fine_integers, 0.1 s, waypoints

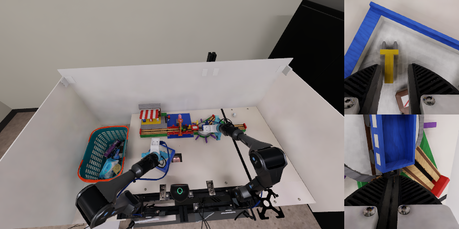R 427 -246 59, 57 -1 -82, 82 -1 57, 0. L 258 156 58, 50 -6 -86, -11 -99 1, 27. Camera -68 77 866, 62 -3 -79, -7 -100 -1
42731,-24578,5862,18790,18577,5821,0,25823,15627,5762,29949,-1633,8136,2680

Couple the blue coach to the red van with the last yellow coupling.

42729,-24628,5827,18620,18698,5824,0,25750,16269,5310,30098,-1555,8108,2632
